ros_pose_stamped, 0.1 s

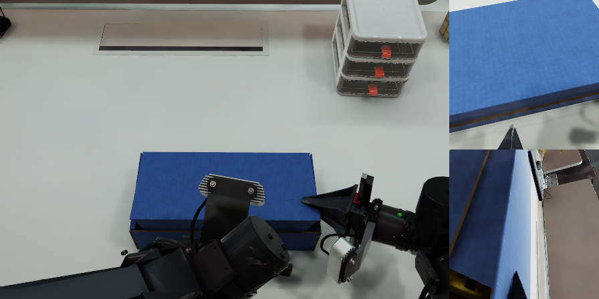R 337 -135 92, 43 89 -15, 21 7 98, 4. L 272 -15 115, 69 -16 -71, -22 -97 0, 0. Camera 11 -7 698, 58 0 -82, 0 -100 0
right_pose: {position: {x: 0.3371, y: -0.1348, z: 0.0922}, orientation: {x: 0.228, y: 0.724, z: 0.644, w: 0.093}}
right_gripper: {position: 0.0035}
left_pose: {position: {x: 0.2716, y: -0.0154, z: 0.1152}, orientation: {x: 0.918, y: -0.103, z: 0.381, w: 0.045}}
left_gripper: {position: 0.0000}

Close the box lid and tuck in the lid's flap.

right_pose: {position: {x: 0.3394, y: -0.1354, z: 0.0933}, orientation: {x: 0.230, y: 0.723, z: 0.643, w: 0.102}}
right_gripper: {position: 0.0000}
left_pose: {position: {x: 0.2726, y: -0.0156, z: 0.1157}, orientation: {x: 0.920, y: -0.106, z: 0.375, w: 0.045}}
